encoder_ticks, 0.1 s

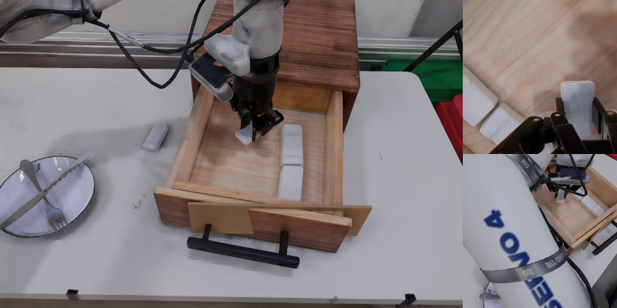R joints 30 79 178 -63 105 99 27, 588 -35 74, 5 1 -100, 42 91 3, 32. Camera 111 -216 607, 58 27 -77, 43 -90 0
2386,2952,4069,1329,3240,3179,2357,32

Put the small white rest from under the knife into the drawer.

2367,2944,4062,1309,3232,3160,2366,0
